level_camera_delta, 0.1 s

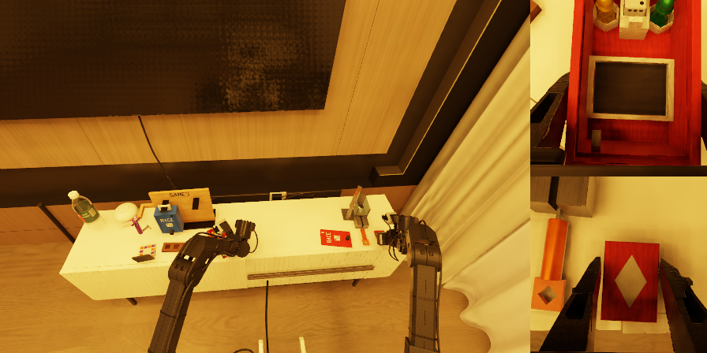R 511 934 585, -3 74 68, 100 -1 6, 42. L -151 936 549, -43 70 57, 79 -1 61, 84. Camera 965, 1 71 71, 100 -1 0

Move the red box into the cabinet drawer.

R500500500500500500485 L500500500500500500484
